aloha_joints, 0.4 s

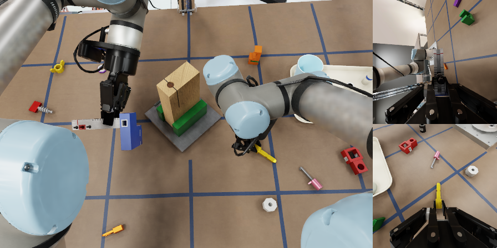R joints 105 -63 106 -111 -108 145, 448 -198 22, -28 -39 -88, -81 59 0, 18. L joints -100 -131 -59 -141 94 -90, 454 176 221, -85 23 -47, 46 -9 -88, 27. Camera 170 -22 809, 41 3 -91, -2 -100 -4
[-1.743, -2.295, -1.026, -2.462, 1.643, -1.575, 0.31, 1.836, -1.101, 1.845, -1.939, -1.877, 2.532, 0.21]

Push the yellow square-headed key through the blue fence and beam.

[-1.743, -2.295, -1.026, -2.462, 1.643, -1.575, 0.00, 1.837, -1.178, 1.819, -1.846, -1.870, 2.526, 0.00]
